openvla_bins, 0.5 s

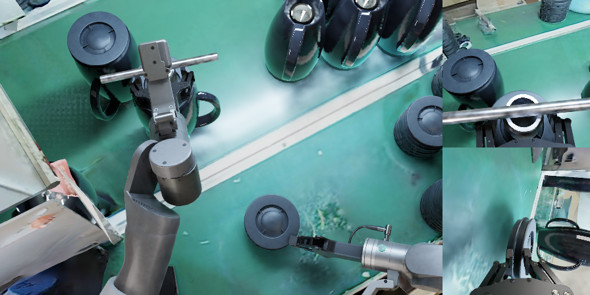R 147 189 1026, -89 -10 46, -40 -36 -85, 15. L -105 -124 890, -16 -63 76, 98 -19 5, 71. Camera 1087, 0 -29 -96

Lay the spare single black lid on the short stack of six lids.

139 90 119 128 143 185 0 132 143 110 128 128 128 255
